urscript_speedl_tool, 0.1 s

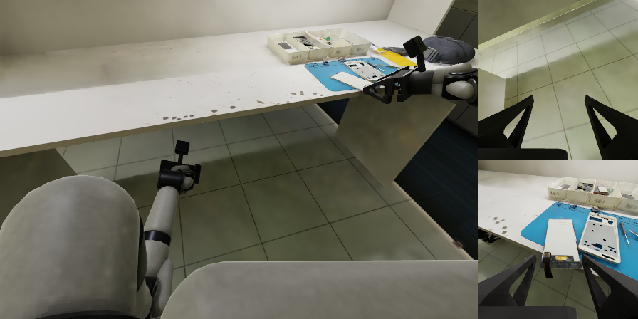R 395 301 589, -57 42 70, 77 0 63, 80. L -216 608 534, -13 64 75, 98 20 0, 89. Base. Camera 318, 0 72 69, 100 0 0

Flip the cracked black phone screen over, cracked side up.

speedl(in_tool([-0.021, 0.008, 0.010, -0.02, -0.02, 0.02]), a=5) # right
rq_move(28) # right
speedl(in_tool([0.000, 0.000, 0.000, 0.00, 0.00, 0.00]), a=5) # left
rq_move(2) # left
set_base([0.000, 0.000, 0.00])
